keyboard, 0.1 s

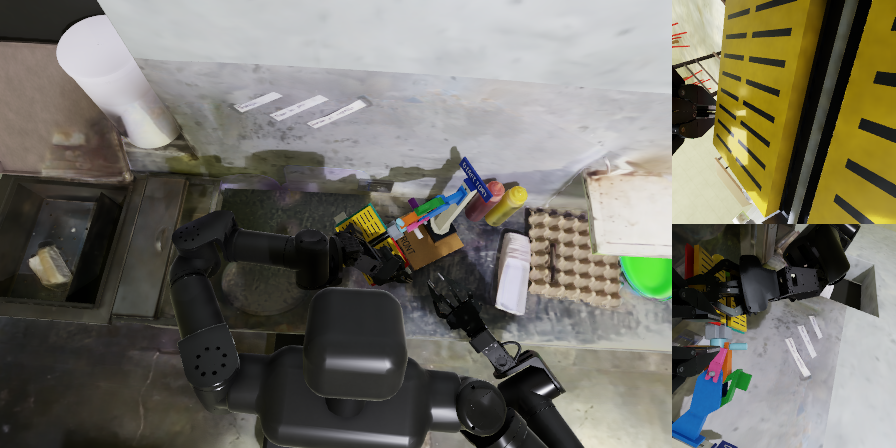R 255 933 197, -60 0 80, 75 -36 55, 23. L 199 1013 222, 75 64 -19, 59 -50 64, 0. Camera 1284, 1 94 34, 100 -1 0

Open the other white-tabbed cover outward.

L> a2 r2 w1
